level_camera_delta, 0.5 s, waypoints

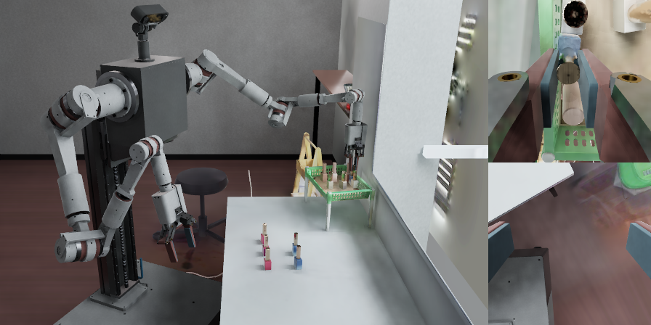R -165 697 1172, 22 97 -11, -46 0 -89, 78. L 467 738 1962, 0 100 -1, -98 0 -21, 14. Base. Camera 943, 0 34 94, 100 0 0

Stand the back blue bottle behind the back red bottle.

R500500500500500500500 L494410498501500500493
